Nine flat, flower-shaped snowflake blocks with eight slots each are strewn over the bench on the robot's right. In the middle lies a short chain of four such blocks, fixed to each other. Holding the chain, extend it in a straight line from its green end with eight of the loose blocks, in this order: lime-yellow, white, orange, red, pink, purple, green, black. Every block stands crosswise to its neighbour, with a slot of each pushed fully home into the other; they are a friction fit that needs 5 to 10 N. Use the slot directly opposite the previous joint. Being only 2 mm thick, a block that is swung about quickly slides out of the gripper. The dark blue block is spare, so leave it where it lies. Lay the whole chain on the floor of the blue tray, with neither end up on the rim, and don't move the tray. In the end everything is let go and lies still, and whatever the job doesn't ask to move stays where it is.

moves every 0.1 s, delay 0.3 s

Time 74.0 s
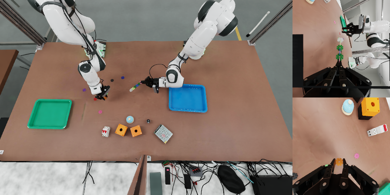C570 R411739339504596474461477411031e376597429 L487731374407531518475408529002e598615412

R540489504493470502490
R540489502493470502490
R540490501493471503490
R540490500493471503490
R542489498493471503490
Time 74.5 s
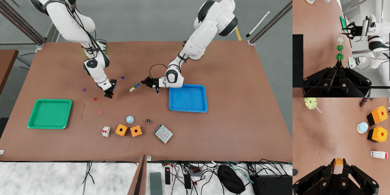C570 R425737342510595471491472404031e378597431 L487731374407531518475408529002e598615412

R543489497493470502490
R544490497493470502490
R542492496493471502490
R539494494494474501490
R532497493495479501490
